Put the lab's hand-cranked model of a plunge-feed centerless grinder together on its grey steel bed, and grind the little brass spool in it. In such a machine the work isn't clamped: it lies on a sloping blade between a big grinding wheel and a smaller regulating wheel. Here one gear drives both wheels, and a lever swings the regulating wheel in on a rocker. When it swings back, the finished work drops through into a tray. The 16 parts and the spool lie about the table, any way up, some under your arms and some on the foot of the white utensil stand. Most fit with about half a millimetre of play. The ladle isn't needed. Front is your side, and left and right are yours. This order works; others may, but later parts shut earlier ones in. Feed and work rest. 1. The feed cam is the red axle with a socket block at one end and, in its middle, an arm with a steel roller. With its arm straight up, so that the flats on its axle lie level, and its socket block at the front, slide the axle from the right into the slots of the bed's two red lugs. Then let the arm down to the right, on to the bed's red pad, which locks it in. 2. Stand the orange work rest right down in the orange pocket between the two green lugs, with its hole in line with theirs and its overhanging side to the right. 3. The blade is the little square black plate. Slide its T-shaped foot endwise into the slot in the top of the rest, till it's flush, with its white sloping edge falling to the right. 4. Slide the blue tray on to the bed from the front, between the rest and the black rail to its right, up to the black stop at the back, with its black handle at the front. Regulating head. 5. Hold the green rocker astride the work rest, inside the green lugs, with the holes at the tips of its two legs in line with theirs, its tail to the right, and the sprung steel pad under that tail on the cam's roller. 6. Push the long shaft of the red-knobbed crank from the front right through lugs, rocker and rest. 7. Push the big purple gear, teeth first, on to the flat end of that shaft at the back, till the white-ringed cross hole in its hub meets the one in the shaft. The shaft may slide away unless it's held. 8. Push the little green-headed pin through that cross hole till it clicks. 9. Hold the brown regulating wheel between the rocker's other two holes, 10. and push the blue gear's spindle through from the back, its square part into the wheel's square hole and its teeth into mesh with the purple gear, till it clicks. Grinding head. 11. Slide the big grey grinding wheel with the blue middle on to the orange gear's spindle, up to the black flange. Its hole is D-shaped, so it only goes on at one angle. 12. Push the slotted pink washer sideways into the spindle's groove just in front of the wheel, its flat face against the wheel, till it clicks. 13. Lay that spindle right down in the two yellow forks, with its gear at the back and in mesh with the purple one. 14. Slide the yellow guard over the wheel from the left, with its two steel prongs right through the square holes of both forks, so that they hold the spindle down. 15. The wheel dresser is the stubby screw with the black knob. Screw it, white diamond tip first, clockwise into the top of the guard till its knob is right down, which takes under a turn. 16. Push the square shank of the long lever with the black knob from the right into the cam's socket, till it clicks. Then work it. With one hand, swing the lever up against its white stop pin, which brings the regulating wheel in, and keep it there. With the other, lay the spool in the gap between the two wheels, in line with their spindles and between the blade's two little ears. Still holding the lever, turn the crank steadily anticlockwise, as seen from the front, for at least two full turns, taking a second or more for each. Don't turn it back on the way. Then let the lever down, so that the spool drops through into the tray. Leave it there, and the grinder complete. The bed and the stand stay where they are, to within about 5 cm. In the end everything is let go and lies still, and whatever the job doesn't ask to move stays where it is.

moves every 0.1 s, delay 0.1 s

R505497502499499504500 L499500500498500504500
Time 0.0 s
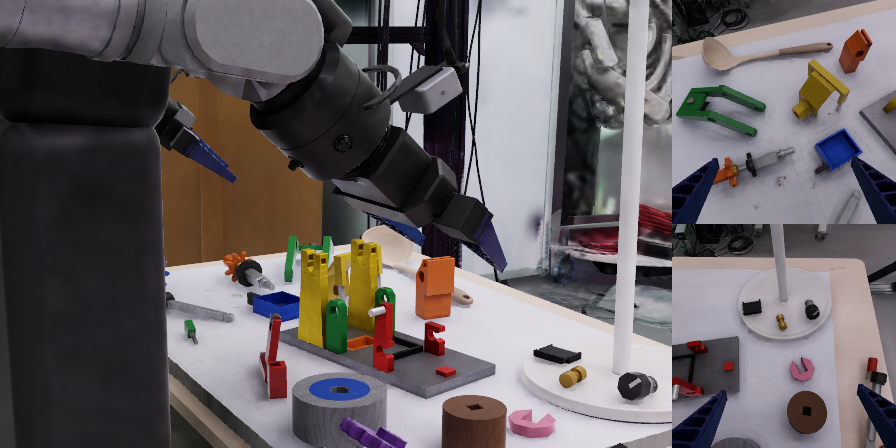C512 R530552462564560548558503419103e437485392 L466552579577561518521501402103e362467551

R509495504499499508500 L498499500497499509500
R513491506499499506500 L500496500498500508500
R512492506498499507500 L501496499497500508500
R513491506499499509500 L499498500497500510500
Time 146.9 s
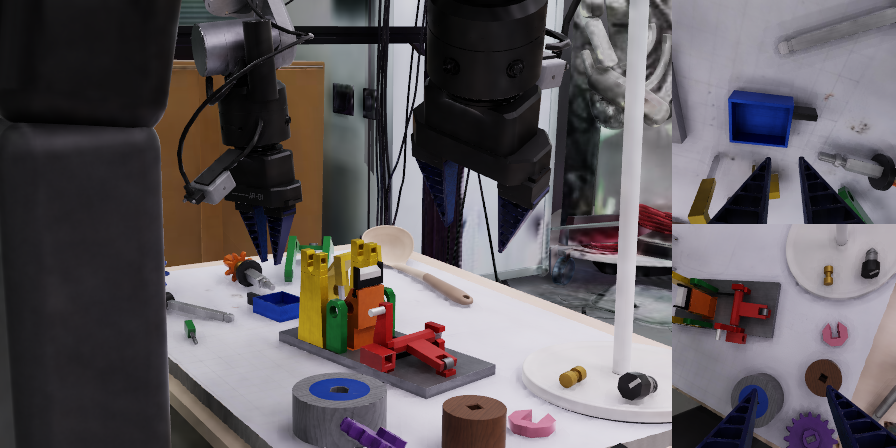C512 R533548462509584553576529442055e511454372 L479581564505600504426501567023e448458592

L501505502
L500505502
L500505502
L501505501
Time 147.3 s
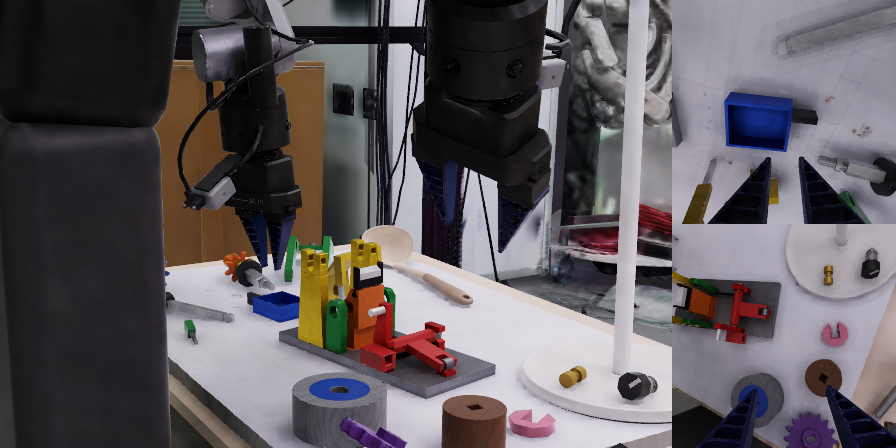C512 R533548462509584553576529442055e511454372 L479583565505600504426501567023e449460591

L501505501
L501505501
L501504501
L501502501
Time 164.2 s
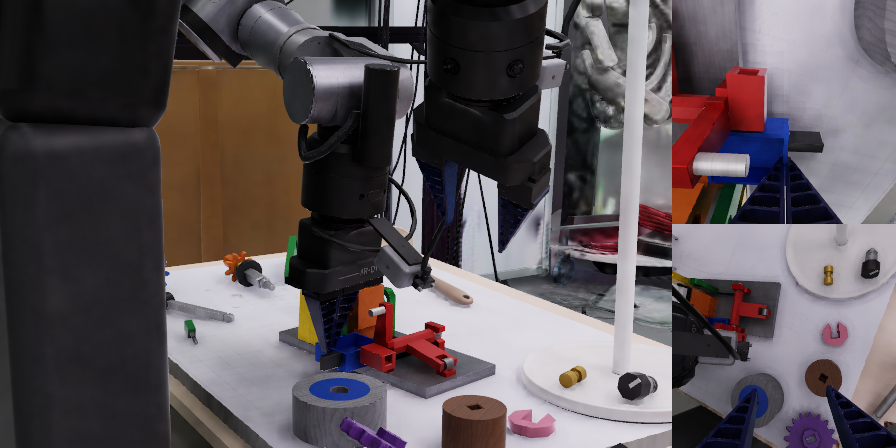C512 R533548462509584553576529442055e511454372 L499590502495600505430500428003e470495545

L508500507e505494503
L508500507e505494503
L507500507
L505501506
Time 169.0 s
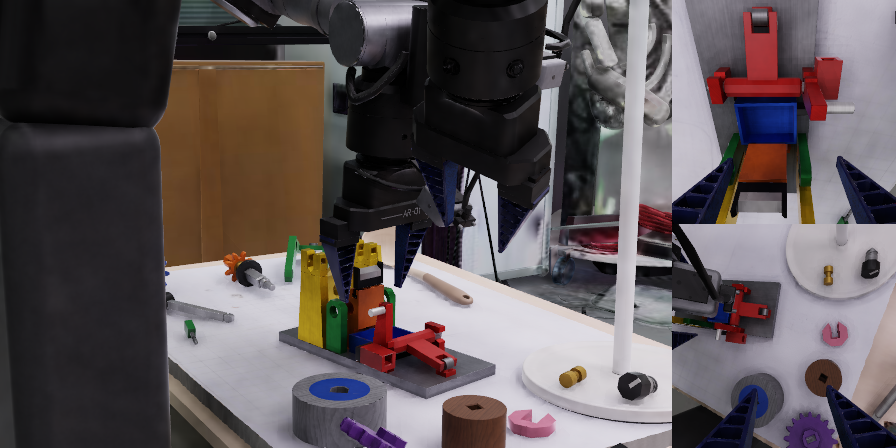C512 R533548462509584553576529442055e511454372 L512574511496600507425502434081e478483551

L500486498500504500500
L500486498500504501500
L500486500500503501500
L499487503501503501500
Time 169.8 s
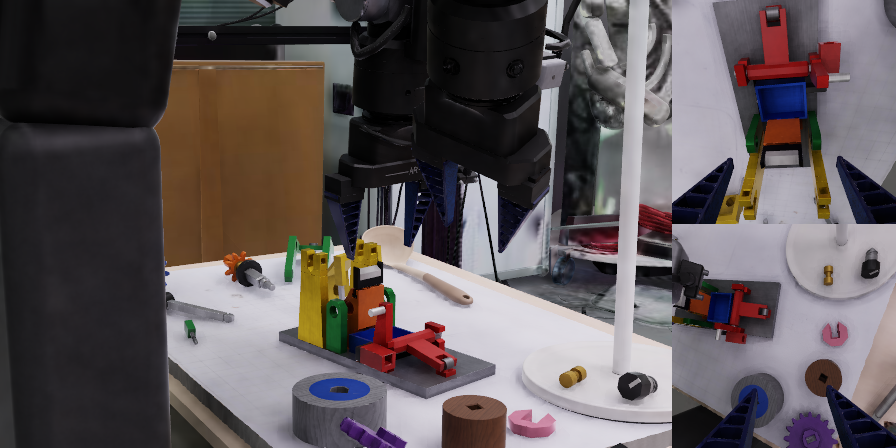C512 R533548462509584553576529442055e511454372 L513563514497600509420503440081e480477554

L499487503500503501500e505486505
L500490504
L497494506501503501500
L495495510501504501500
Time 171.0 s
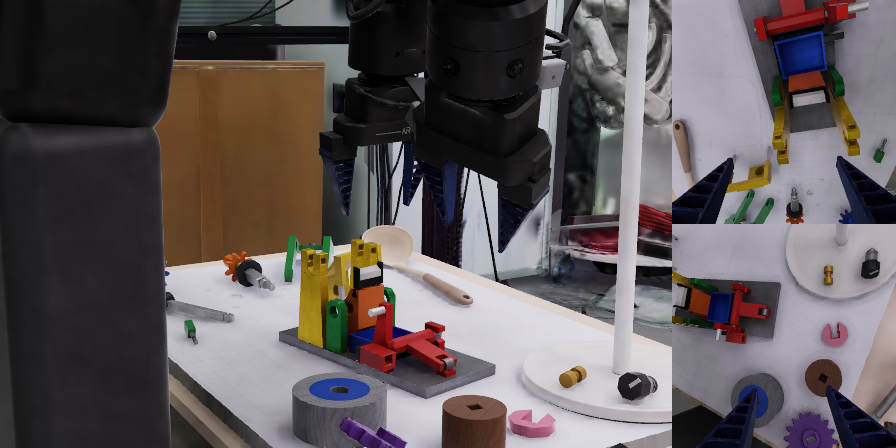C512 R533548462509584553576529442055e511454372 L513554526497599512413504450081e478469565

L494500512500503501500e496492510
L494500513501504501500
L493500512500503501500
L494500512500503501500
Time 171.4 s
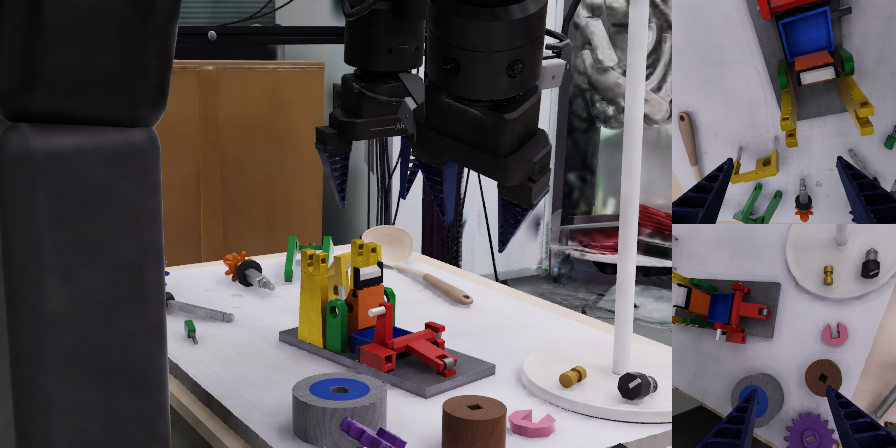C512 R533548462509584553576529442055e511454372 L512553533498599513411504454081e476466569

L494500512500503501500
L493501511500503501500
L492502512500503501500
L492503512501503501500
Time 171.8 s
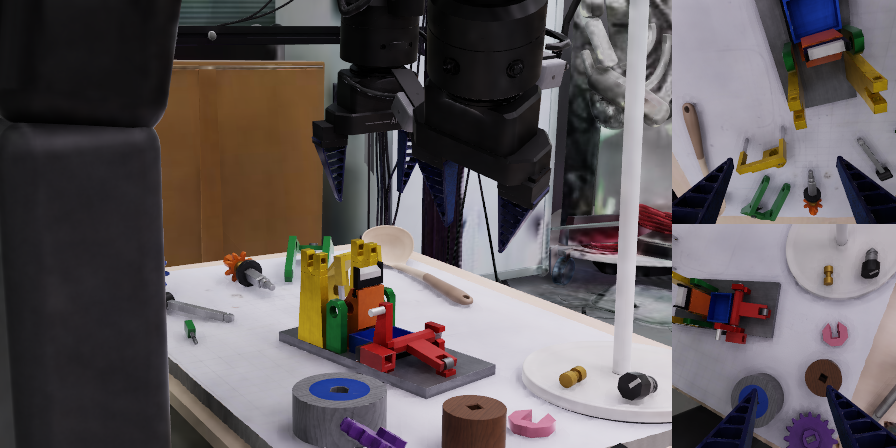C512 R533548462509584553576529442055e511454372 L511553539499599514410505457081e473465573

L492503512501503501500
L493503512500504502500
L493503513500503502500
L492503512500502501500
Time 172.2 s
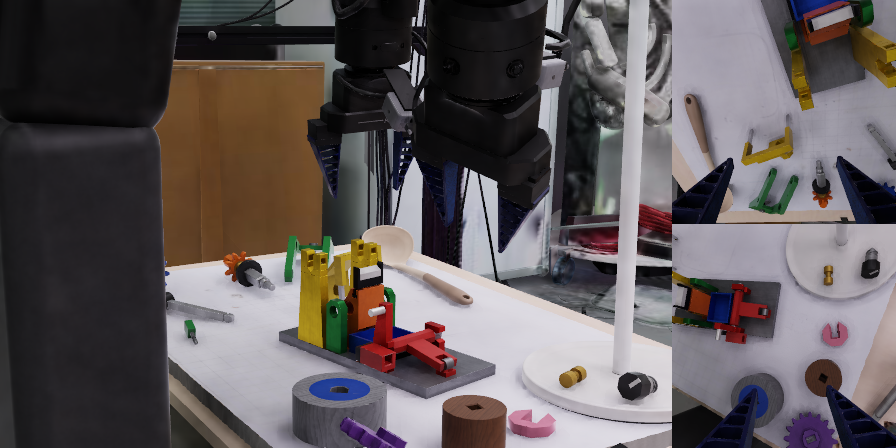C512 R533548462509584553576529442055e511454372 L510553545499599515408505461081e470463576

L492503512500503501500
L492503511500503502500
L492504511501503502500
L492504512500503501500
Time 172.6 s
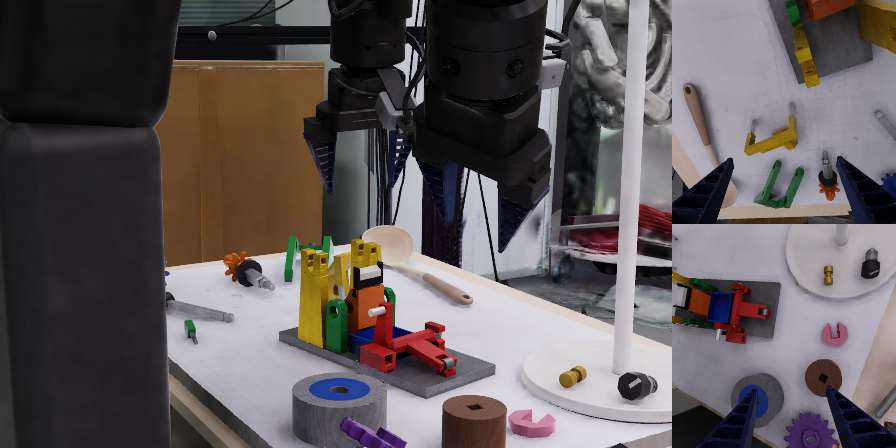C512 R533548462509584553576529442055e511454372 L509553549499599516407505464081e468462579

L492504512500503501500
L492504512500503501500
L492505511500503502500
L492505513501503502500
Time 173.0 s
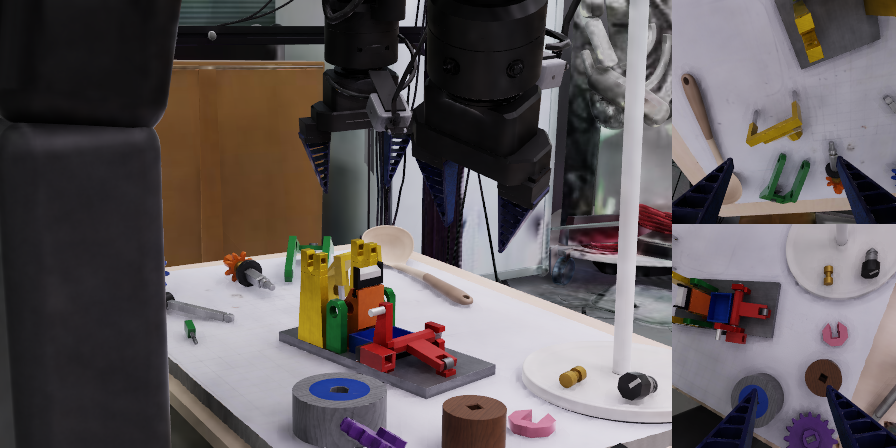C512 R533548462509584553576529442055e511454372 L507554555500599517405505468081e465461582

L492505512501503501500
L492505512
L492505510500503502500
L492506511500503502500
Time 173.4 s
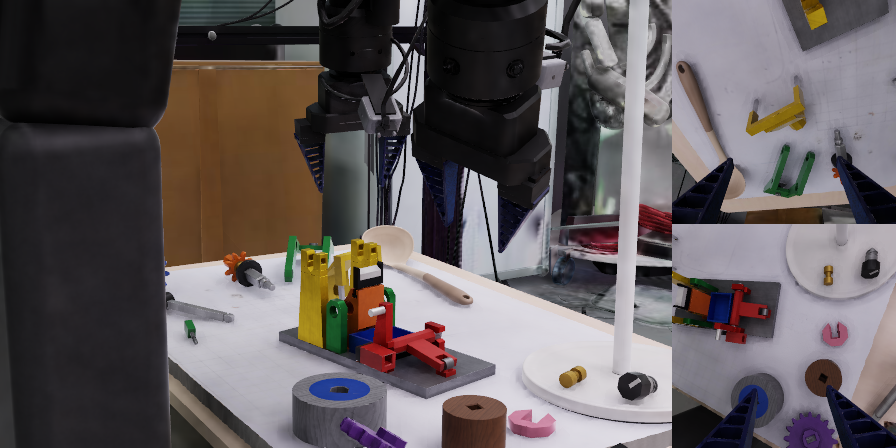C512 R533548462509584553576529442055e511454372 L506555561500598518404505472081e461461584

L492506512500503501500e489505506
L491506513500503501500e488505506
L491506511500502502500
L493506511500503501500
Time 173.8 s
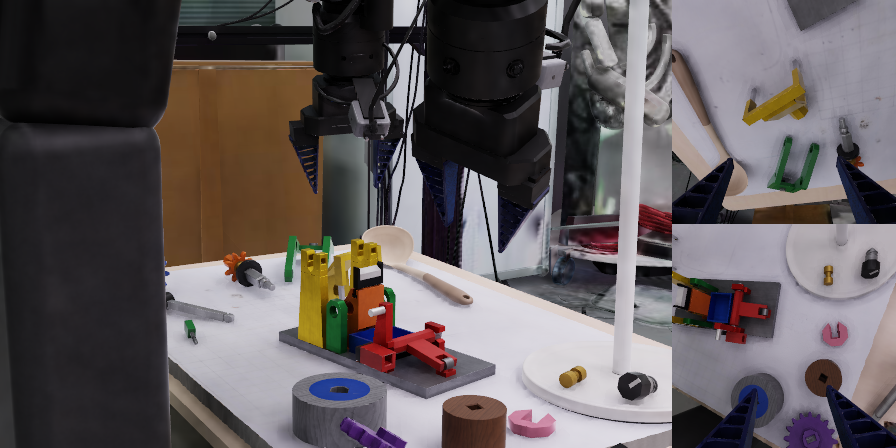C512 R533548462509584553576529442055e511454372 L504556567500598519403505476081e458461587

L493506512500503501500
L491506511500502502500
L492507510500502502500
L491508511501503502500
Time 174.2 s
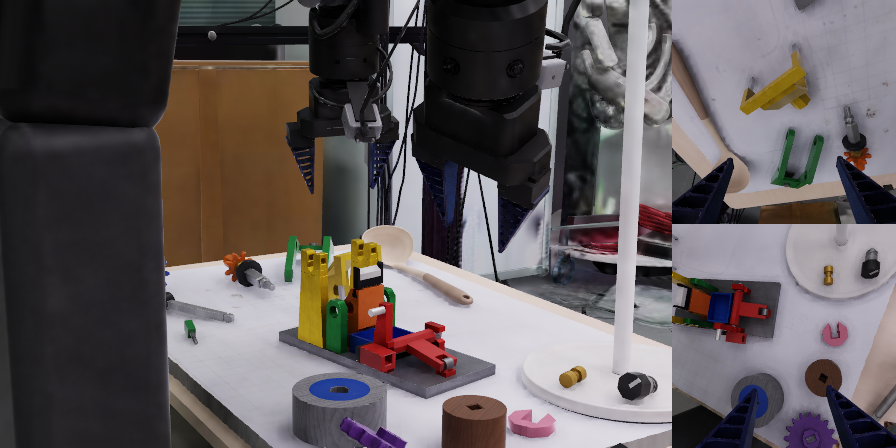C512 R533548462509584553576529442055e511454372 L503557572500598519402504480081e455460588

L491508511501503501500
L491508510500503501500
L491508510500503502500
L491509511
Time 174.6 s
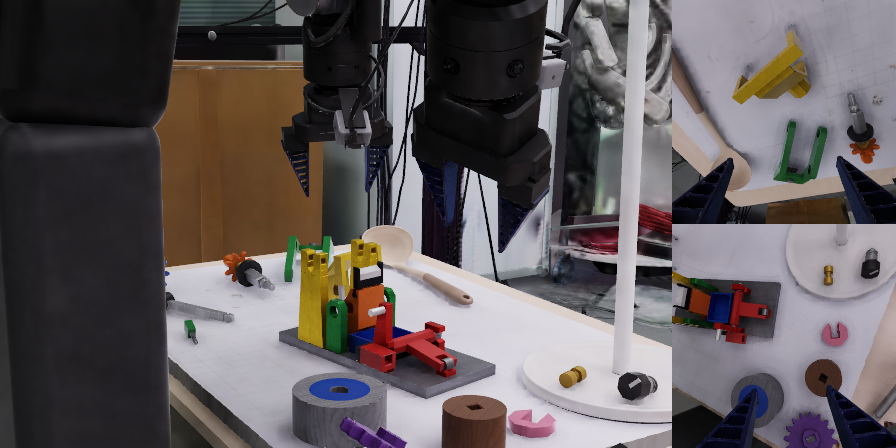C512 R533548462509584553576529442055e511454372 L501560578501598521401504485081e452460590

L491509512500502501500
L491508511500503501500
L491508509500503502500
L491509509500502502500
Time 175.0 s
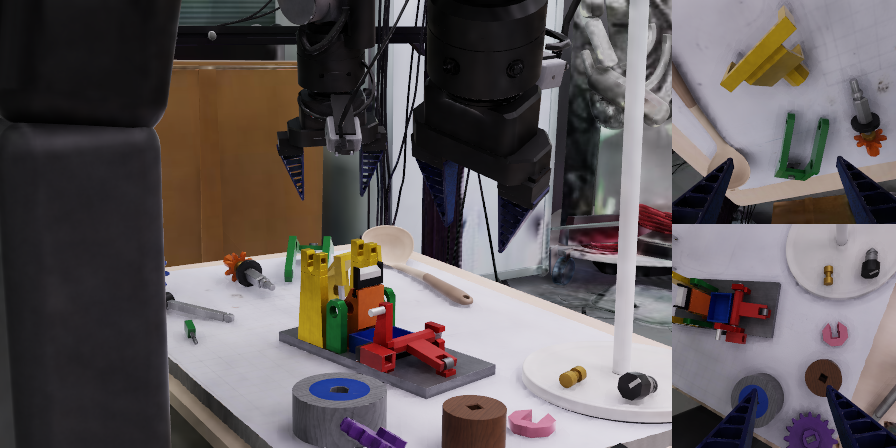C512 R533548462509584553576529442055e511454372 L499562583501598522401504488081e449460591

L491510510501502502500
L491511511501503502500
L491511510500503501500
L490510511500502501500
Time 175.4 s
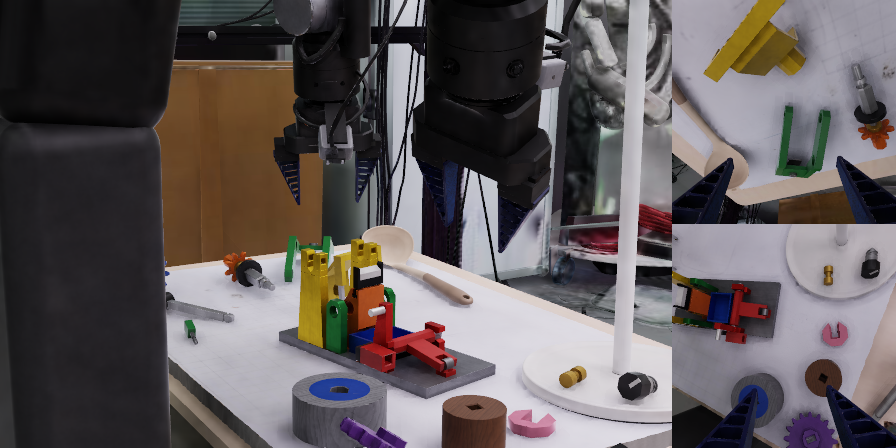C512 R533548462509584553576529442055e511454372 L498564587501597523400503492081e448460591

L490510510500502502500
L491509509500502502500
L491510509500503502500
L491511510500503501500
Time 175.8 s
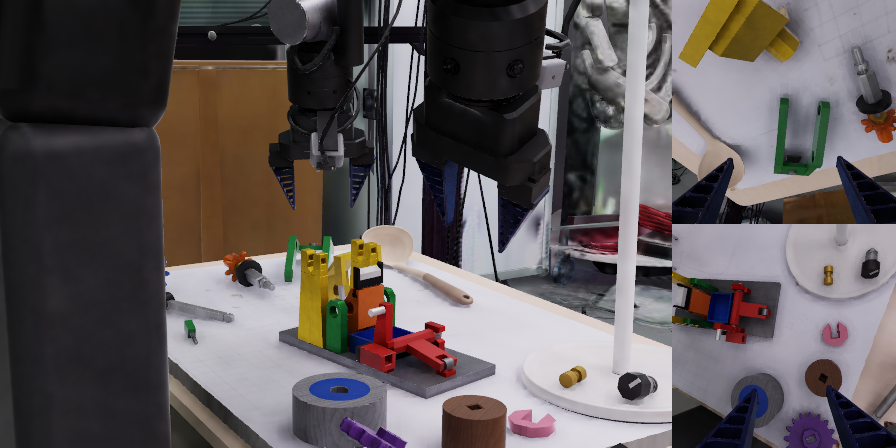C512 R533548462509584553576529442055e511454372 L496567592501597523400502495081e446461592

L491511510501502501500
L490510510501502502500
L491510508500503502500
L491510507e502497500
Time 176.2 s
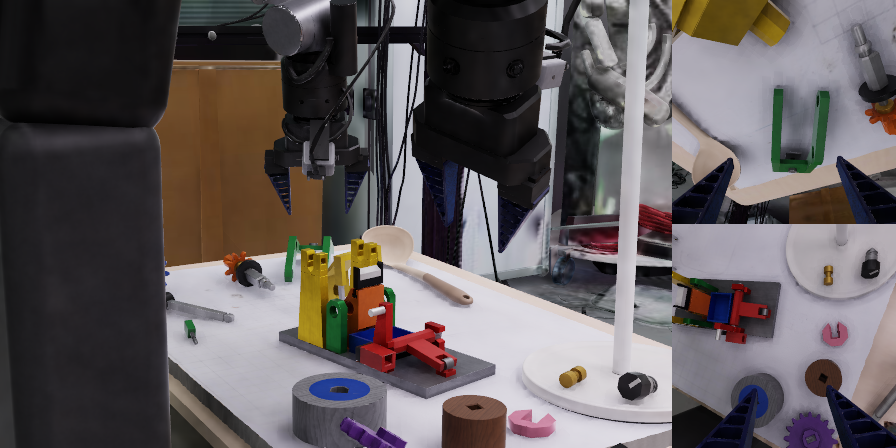C512 R533548462509584553576529442055e511454372 L494570597502597525400502499081e444461592

L492509507500502501500e504495500
L494507507
L493507506500502502500
L494506504
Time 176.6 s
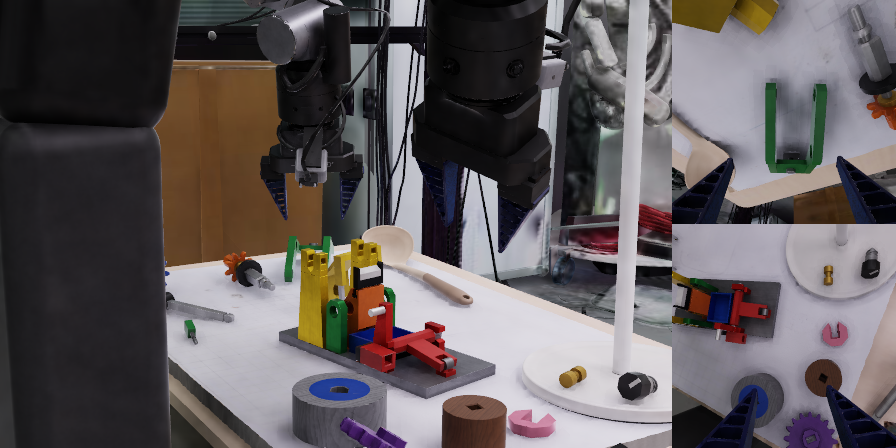C512 R533548462509584553576529442055e511454372 L493573601502597525400502502081e445460593

L494508501
L495509499
L494509498e506499498
L495509499e506498498
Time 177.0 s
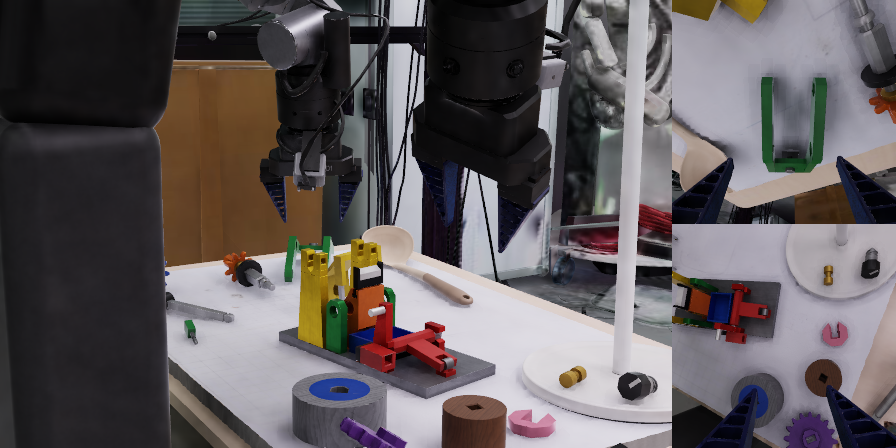C512 R533548462509584553576529442055e511454372 L492574602502597525400501503081e445461592

L497507500500501501500
L496507499
L496507498
L495508498
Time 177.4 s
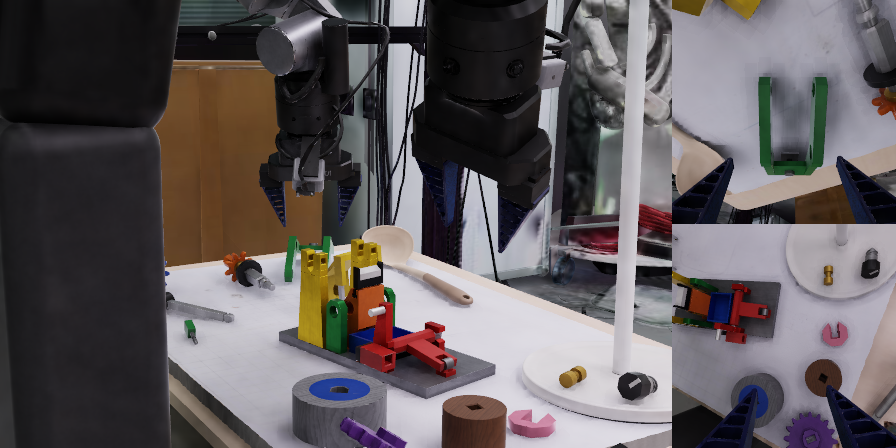C512 R533548462509584553576529442055e511454372 L492576604502597526400501503081e446461592

L495508498
L495508498500501501500
L495507498
L495508497
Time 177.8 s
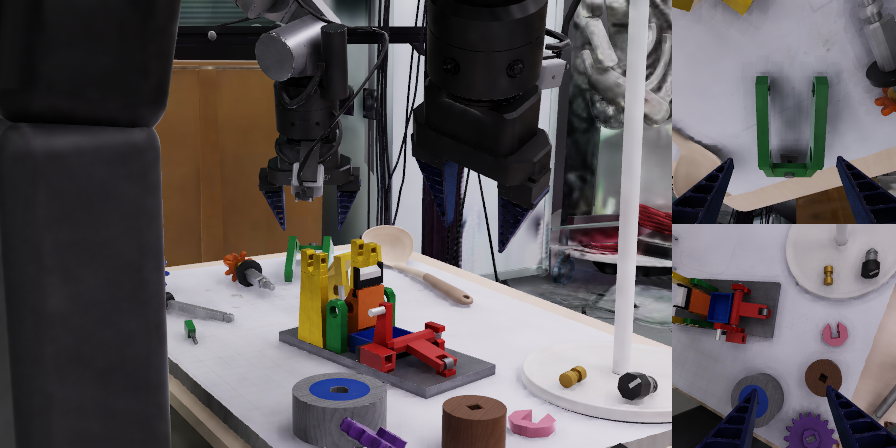C512 R533548462509584553576529442055e511454372 L492578605502596526400501504081e447462592

L495508498
L495508498499501502500
L496506498
L496505496
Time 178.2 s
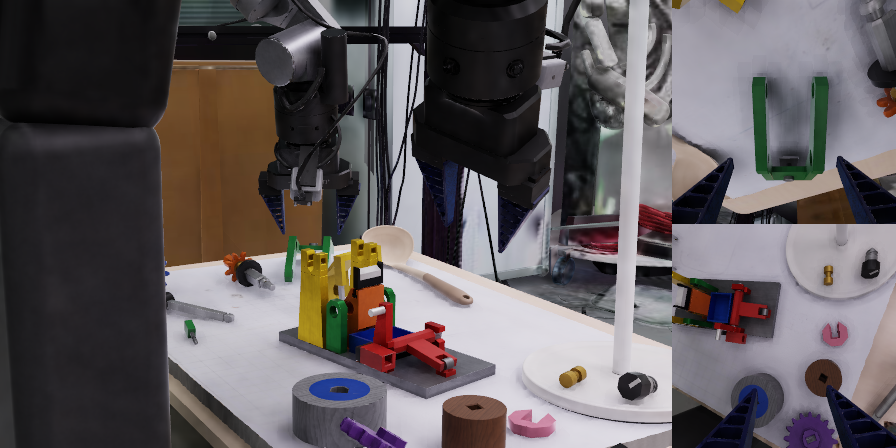C512 R533548462509584553576529442055e511454372 L492579605502596526400501504081e447463591

L496504495
L495504495
L495504496
L495504496
L496504496
L496504496
L495504495
L495503495
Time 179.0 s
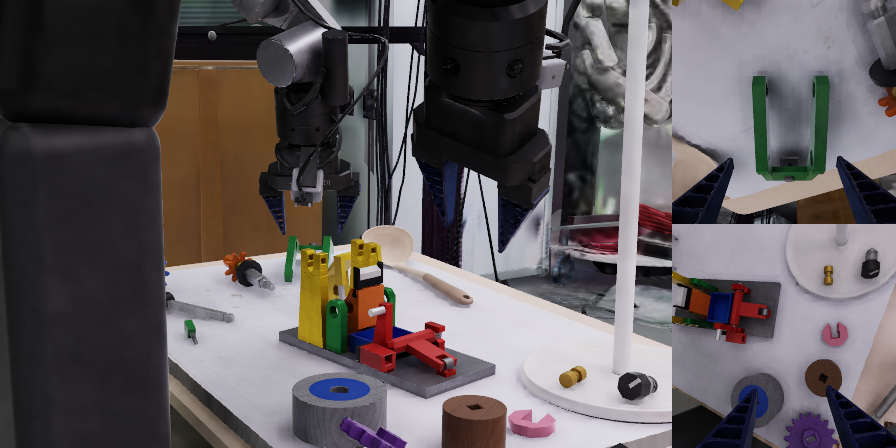C512 R533548462509584553576529442055e511454372 L492580606502596526400501504081e447463591

L495503495
L496503496
L496503496
L495503497
L494507497
L494511497
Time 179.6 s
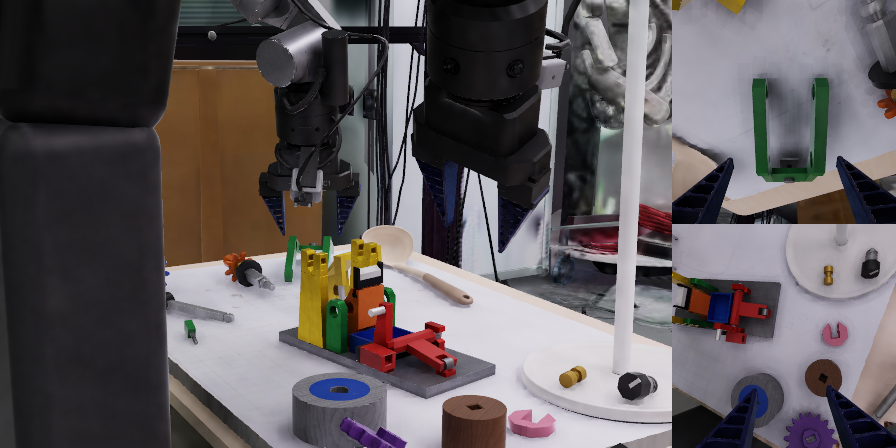C512 R533548462509584553576529442055e511454372 L492580605502596526400501505081e447463591

L493513496
L494512496
L493511496
L494510496
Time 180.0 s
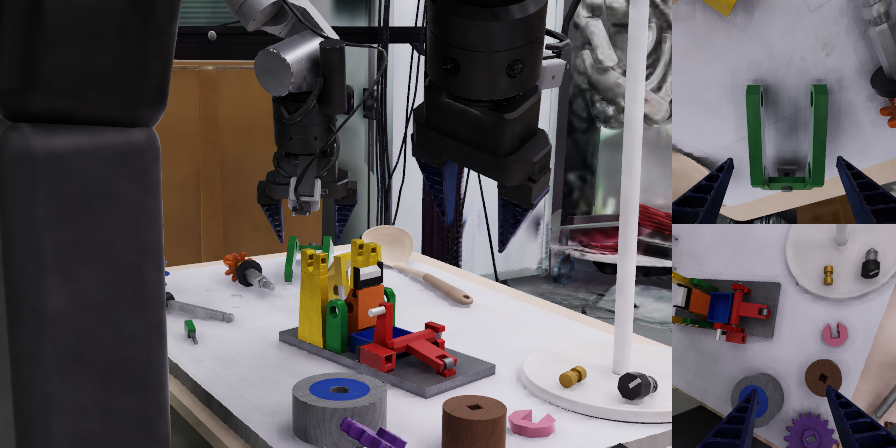C512 R533548462509584553576529442055e511454372 L491583606502596526400501504081e447465590

L494510497
L496509497
L496509497
L496508497
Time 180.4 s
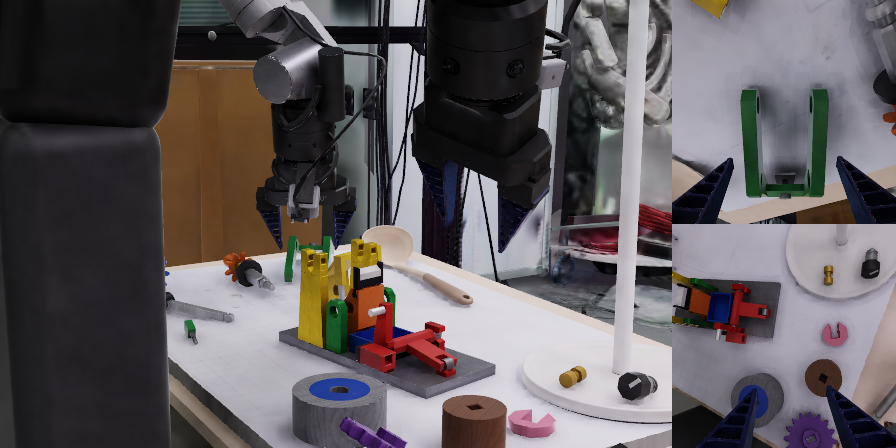C512 R533548462509584553576529442055e511454372 L491586606502596526400501505081e448467590

L495508497
L495508497
L495509496
L495508497
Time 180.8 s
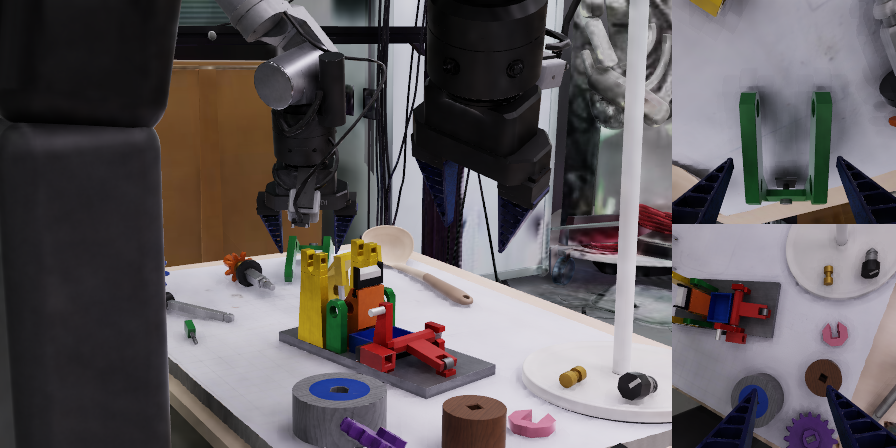C512 R533548462509584553576529442055e511454372 L491587607502596526400501505081e448468589

L495508496
L495508496
L495508496
L496508497
